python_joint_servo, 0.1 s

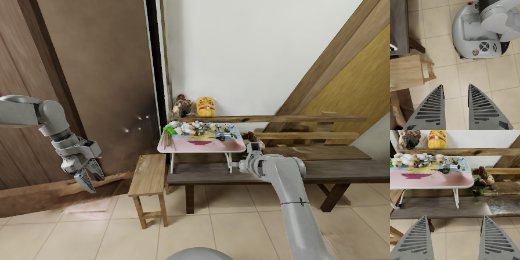R joints -65 1 0 -114 0 -69 -1, 508 -227 64, 76 0 -65, -1 -100 -1, 119. L joints -43 70 140 -78 -23 -6 -65, 341 438 108, 0 -19 -98, -100 5 -1, 56. Base. Camera -119 23 639, 86 0 -50, 0 -100 0
right.servo_j([-1.140, 0.020, 0.001, -1.990, -0.001, -1.212, -0.016])
right.gripper.move(0.119)
left.servo_j([-0.758, 1.225, 2.441, -1.369, -0.408, -0.103, -1.136])
left.gripper.move(0.056)
base.move(0.000, 0.000, 0.000)

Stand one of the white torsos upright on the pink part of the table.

base.move(0.007, -0.001, -0.008)
